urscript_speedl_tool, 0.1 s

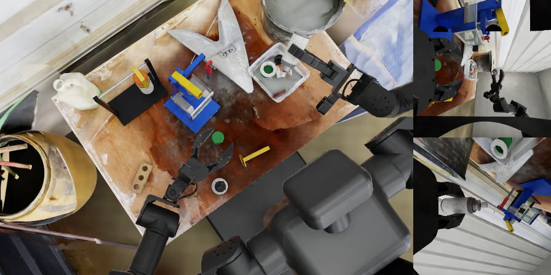R 258 936 392, -85 -10 52, -21 -84 -51, 50. L 51 1069 136, 60 18 78, 79 0 -61, 74. Camera 1210, 0 99 12, 100 0 0

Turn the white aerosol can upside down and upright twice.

speedl(in_tool([0.000, 0.000, 0.000, 0.01, 0.01, 0.85]), a=5) # right
rq_move(237) # right
speedl(in_tool([0.000, 0.000, 0.000, 0.00, 0.00, 0.00]), a=5) # left
rq_move(77) # left
